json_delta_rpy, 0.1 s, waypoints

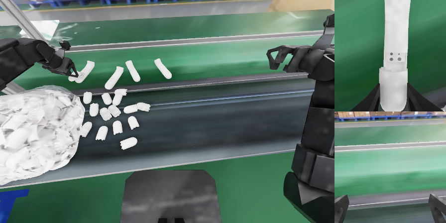R 591 -367 226, 93 2 -38, 3 -100 1, 99. L 673 470 53, 26 -6 -96, -23 -97 0, 32. Base. Camera 219 23 488, 50 0 -87, 0 -100 0

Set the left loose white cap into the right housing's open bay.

{"right": {"position": {"x": 0.1, "y": 0.9, "z": 0.0}, "rotation": {"roll": 0.3, "pitch": 0.2, "yaw": 0.1}}, "left": {"position": {"x": 4.0, "y": -1.8, "z": -5.3}, "rotation": {"roll": 0.1, "pitch": 0.2, "yaw": 0.1}, "grip": 0.26}}
